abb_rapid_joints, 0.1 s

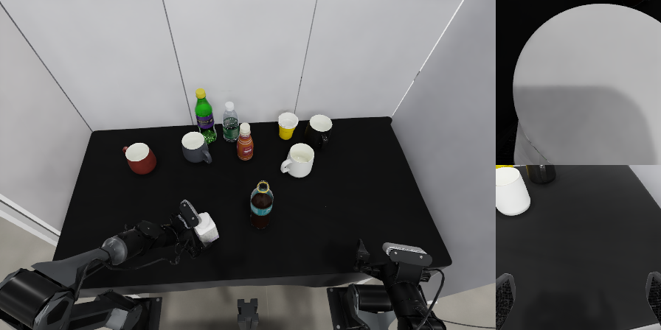R joints -5 -1 -29 -6 66 6, 96 -333 195, 85 -16 -51, -18 -98 0, 100. L joints -28 77 -22 -71 18 96, 210 128 37, 33 -52 -79, -84 -54 1, 85. Camera -96 -2 866, 55 -2 -83, -4 -100 0
T_ROB_R: MoveAbsJ [-5.2,-0.8,-28.7,-6.1,66.2,6.2], vmax, fine, tool0;
T_ROB_R: g_MoveTo 99.8;
T_ROB_L: MoveAbsJ [-27.7,76.6,-21.8,-70.9,18.1,96.1], vmax, fine, tool0;
T_ROB_L: g_MoveTo 85.3;

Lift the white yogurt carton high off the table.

T_ROB_L: MoveAbsJ [-28.4,76.5,-22.0,-69.1,18.0,94.4], vmax, fine, tool0;
T_ROB_L: g_MoveTo 44.8;
